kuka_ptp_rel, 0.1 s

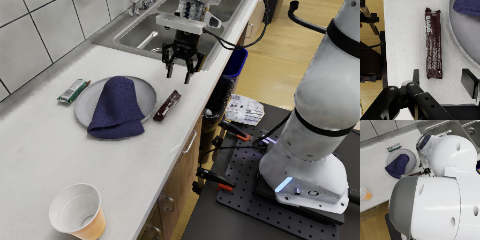R joints -20 2 -11 -144 32 127 37, 384 -129 159, 2 47 -88, 100 -6 0, 60. Camera 129 420 625, 28 -61 -74, -91 -41 0

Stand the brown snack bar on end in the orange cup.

PTP_REL {A1 0.28, A2 1.28, A3 0.26, A4 -0.31, A5 1.14, A6 1.39, A7 -1.01}
GRIP(60.2)
